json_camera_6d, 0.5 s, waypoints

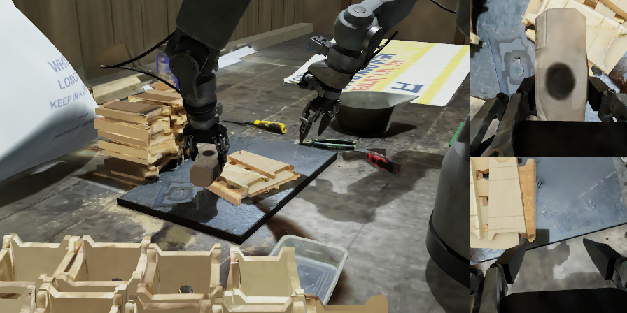R 192 -51 1237, -24 78 57, 70 -27 66, 79. L -58 22 1111, 7 75 66, 97 9 -21, 52. Camera 551, 0 -92 -38
{"right": {"position": [0.192, -0.051, 1.237], "rotation": [-0.676, -0.557, 0.482, 0.697, -0.273, 0.663], "gripper": 0.079}, "left": {"position": [-0.058, 0.022, 1.111], "rotation": [0.218, -0.658, 0.721, 0.973, 0.091, -0.211], "gripper": 0.052}}

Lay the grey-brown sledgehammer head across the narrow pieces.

{"right": {"position": [0.192, -0.051, 1.237], "rotation": [-0.675, -0.558, 0.482, 0.698, -0.273, 0.661], "gripper": 0.079}, "left": {"position": [0.000, -0.007, 1.174], "rotation": [0.507, -0.619, 0.600, 0.842, 0.206, -0.499], "gripper": 0.011}}
